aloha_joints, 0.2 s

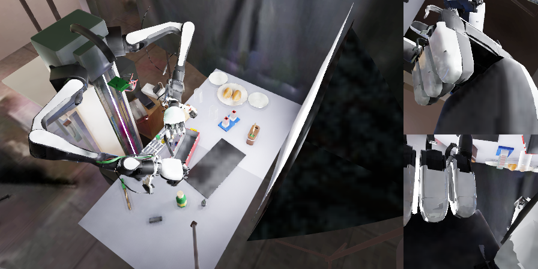R joints -22 -47 63 -90 17 26, 442 -196 127, -28 45 -85, -86 -52 1, 98, tips 26 133 73, 28 4 81, 22 74 4, 40 70 -7, 51 71 -24. L joints 32 -63 40 -13 -35 89, 345 -56 160, -29 -64 -71, 57 -71 41, 19, tips 36 -92 81, 36 -45 82, 20 -70 21, 33 -71 6, 48 -69 -7. Camera 799 -554 1161, -28 49 -83, 87 50 0
[0.554, -1.100, 0.707, -0.232, -0.610, 1.560, 0.19, 0.036, -0.092, 0.081, 0.036, -0.045, 0.082, 0.020, -0.070, 0.021, 0.033, -0.071, 0.006, 0.048, -0.069, -0.007, -0.381, -0.812, 1.103, -1.565, 0.296, 0.461, 1.00, 0.026, 0.133, 0.073, 0.028, 0.004, 0.081, 0.022, 0.074, 0.004, 0.040, 0.070, -0.007, 0.051, 0.071, -0.024]

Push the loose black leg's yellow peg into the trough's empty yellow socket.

[0.575, -1.036, 0.665, -0.336, -0.653, 1.596, 0.01, 0.036, -0.092, 0.081, 0.036, -0.045, 0.082, 0.020, -0.070, 0.021, 0.033, -0.071, 0.006, 0.048, -0.069, -0.007, -0.367, -0.856, 0.995, -1.568, 0.074, 0.503, 1.00, 0.026, 0.133, 0.073, 0.028, 0.004, 0.081, 0.022, 0.074, 0.004, 0.040, 0.070, -0.007, 0.051, 0.071, -0.024]
